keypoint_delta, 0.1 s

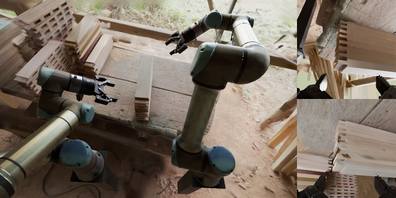R 123 675 822, -80 57 -19, 22 -1 -97, 88. L -155 673 494, 80 57 19, -23 0 97, 88. Camera 939, 1 83 56, 100 -1 0

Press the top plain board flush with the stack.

done
